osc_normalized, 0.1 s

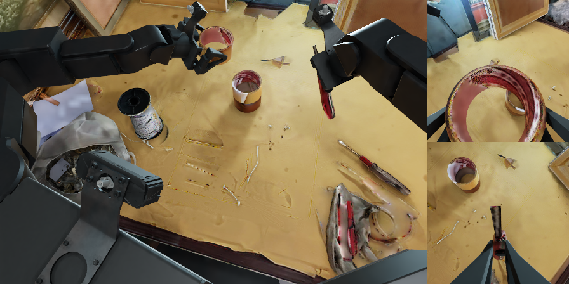R 618 -136 255, 34 32 -88, 78 -62 7, 14. L 643 141 205, 71 -48 -52, -58 -81 -5, 85. Base. Camera 170 -177 759, 37 31 -88, 47 -88 -11

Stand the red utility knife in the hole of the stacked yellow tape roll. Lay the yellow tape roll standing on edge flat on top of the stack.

[0.038, 0.034, 0.030, 0.036, -0.050, 0.007, 1.00, -0.005, -0.127, -0.028, -0.038, -0.029, -0.033, -0.45, 0.000, 0.000, 0.000]
